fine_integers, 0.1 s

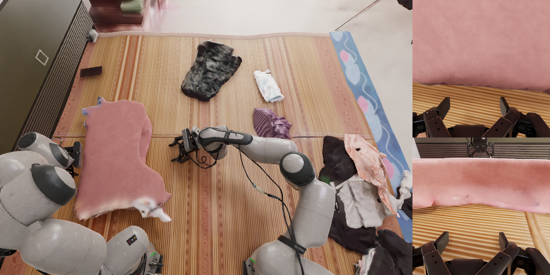R 502 213 34, -24 88 -42, 97 26 0, 89. L 382 672 81, 4 1 -100, -97 -24 -4, 89. Camera 75 5 1134, 44 1 -90, 6 -100 2
50229,21297,3440,-12814,-16678,-8136,8869,38165,67243,8061,-24470,19157,-298,8899

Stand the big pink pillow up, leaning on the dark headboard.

50193,21303,3447,-12824,-16676,-8140,8868,39586,66233,7364,-24477,19745,62,8897
